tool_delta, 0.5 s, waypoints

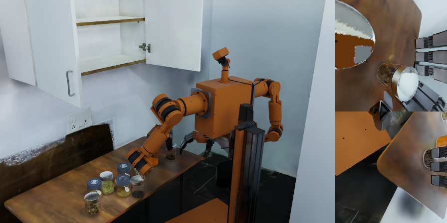R 223 1090 2042, 0 98 -17, 62 -14 -78, 114, tips -129 -30 147, -226 -162 111, -205 -196 107, -176 -221 96. L 0 1019 2038, 13 99 -5, -40 10 91, 89, tips -133 48 138, -182 150 125, -157 179 123, -127 200 113. Base. Head 28 33. Camera 1128, 0 34 94, 100 0 0

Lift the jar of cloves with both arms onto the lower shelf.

R499499499500500500500t500500500m501500500r501500501 L503504539500500500499t500500500i500500500m500500500r499501500 B500500500
